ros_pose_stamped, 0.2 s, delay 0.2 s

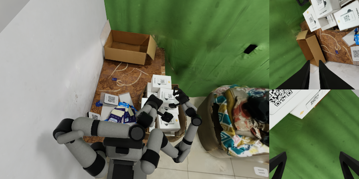R 441 -344 405, 93 24 -27, 3 69 73, 84. L 222 -135 630, 70 -21 -68, -56 44 -70, 14. Camera -118 -45 1298, 51 2 -86, 8 -100 2
right_pose: {position: {x: 0.4407, y: -0.3442, z: 0.4045}, orientation: {x: 0.238, y: 0.759, z: 0.317, w: 0.516}}
right_gripper: {position: 0.0843}
left_pose: {position: {x: 0.2224, y: -0.1354, z: 0.6301}, orientation: {x: -0.445, y: 0.803, z: -0.285, w: 0.277}}
left_gripper: {position: 0.0137}

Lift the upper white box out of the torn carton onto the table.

right_pose: {position: {x: 0.4830, y: -0.3412, z: 0.3993}, orientation: {x: 0.261, y: 0.794, z: 0.297, w: 0.461}}
right_gripper: {position: 0.0847}
left_pose: {position: {x: 0.3347, y: -0.1333, z: 0.5502}, orientation: {x: -0.522, y: 0.775, z: -0.312, w: 0.169}}
left_gripper: {position: 0.0000}
